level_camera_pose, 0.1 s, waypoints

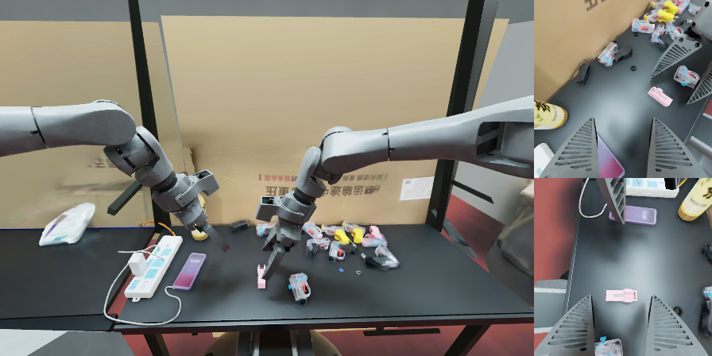R 1 511 457, -37 93 0, -2 0 100, 93. L -147 451 488, 32 91 26, 64 -1 -77, 92. Base. Camera 589, 0 46 89, 100 -1 0
R500628364463593500498500600093 L463613372532591526564499423092 B500500500

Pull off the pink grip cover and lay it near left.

R500632364462593500498500600094
